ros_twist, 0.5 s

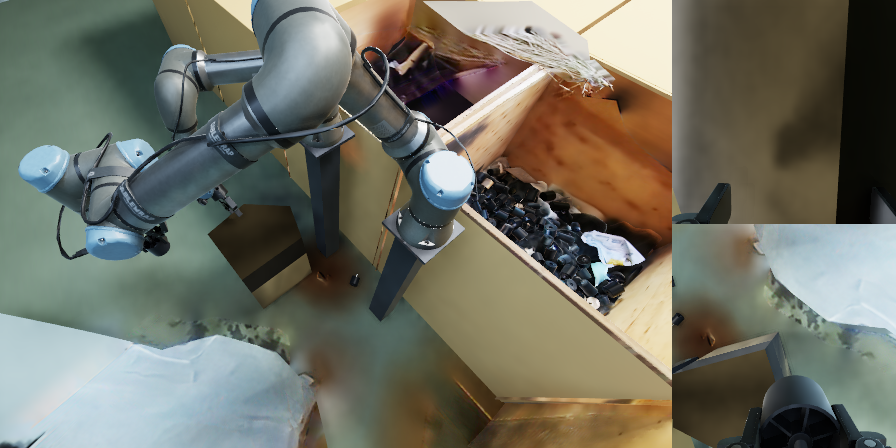R -590 162 962, 6 -6 -100, -97 23 -7, 47. L -332 462 438, 13 -73 -67, -11 66 -75, 88. Camera -449 -400 1674, 31 38 -87, 78 -63 0

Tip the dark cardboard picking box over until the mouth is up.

right_twist: {linear: {x: 0.000, y: 0.000, z: 0.000}, angular: {x: 0.00, y: 0.00, z: 0.00}}
right_gripper: {position: 0.007}
left_twist: {linear: {x: 0.017, y: -0.052, z: 0.044}, angular: {x: 0.00, y: 0.00, z: 0.00}}
left_gripper: {position: 0.088}
